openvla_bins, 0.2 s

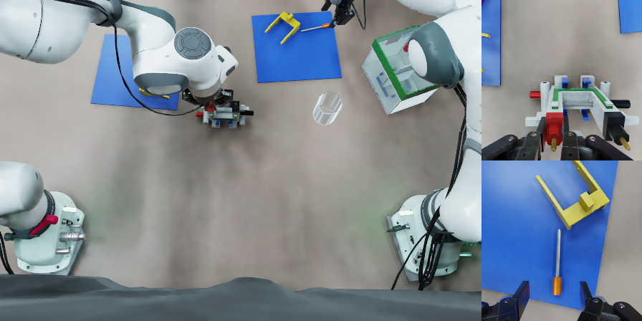R 281 -458 1275, -26 34 90, -27 -92 27, 62. L -83 -154 1109, 4 22 98, 100 3 -4, 21. Camera 1146, 1 -29 -96

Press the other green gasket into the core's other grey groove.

128 128 128 128 128 128 179 131 126 128 115 119 112 0
